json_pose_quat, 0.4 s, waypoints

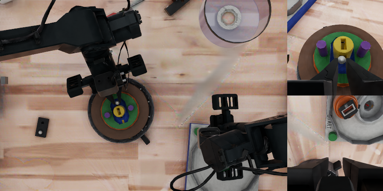R -89 -153 130, -10 32 -94, -99 -5 9, 21. L -4 70 111, -72 -25 -64, -32 95 -1, 9. Camera 4 6 856, 0 0 -100, 1 -100 0
{"right": {"position": [-0.089, -0.153, 0.130], "rotation": [0.081, -0.708, 0.685, 0.148], "gripper": 0.021}, "left": {"position": [-0.004, 0.070, 0.111], "rotation": [0.416, 0.146, -0.895, 0.072], "gripper": 0.009}}

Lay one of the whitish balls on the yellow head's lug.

{"right": {"position": [-0.089, -0.152, 0.130], "gripper": 0.020}, "left": {"position": [-0.004, 0.072, 0.111], "rotation": [0.416, 0.149, -0.894, 0.067], "gripper": 0.005}}
